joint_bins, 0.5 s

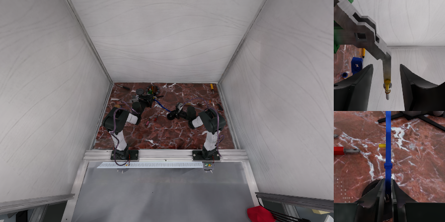R joints 24 108 30 66 -35 -9, 345 -51 66, 50 85 -17, 86 -51 4, 8. L joints -20 106 35 72 2 -92, 433 114 171, 94 -35 2, -1 3 100, 36. Camera -178 4 964, 51 -1 -86, 0 -100 1

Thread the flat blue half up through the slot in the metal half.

128 128 128 128 128 128 0 128 127 128 126 128 129 0
